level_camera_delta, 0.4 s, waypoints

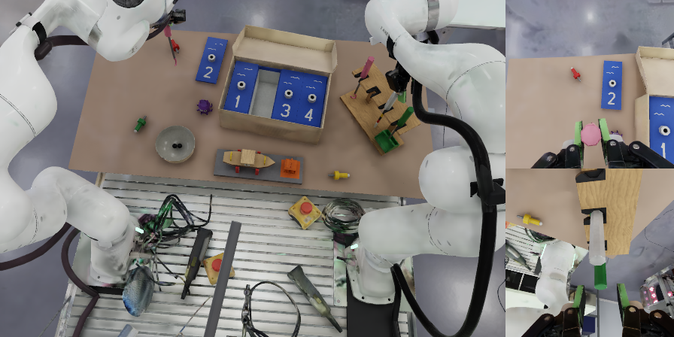R 436 901 580, 22 87 -44, 88 2 48, 41. L -222 817 748, -2 84 54, 100 2 1, 19. Camera 1162, 1 93 37, 100 -1 0

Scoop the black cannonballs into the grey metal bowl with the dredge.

R500500500500500500499 L579580452500521499482
